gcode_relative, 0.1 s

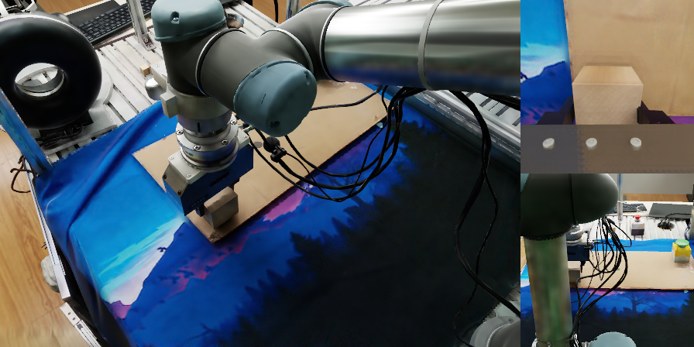R 507 175 62, 0 0 -100, 3 -100 0, 59. Camera 178 361 629, 45 -40 -79, -64 -77 2

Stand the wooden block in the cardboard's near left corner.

G91 G1 X0.1 Y0.0 Z0.4 A0.0 B0.0 C0.0 S18.5
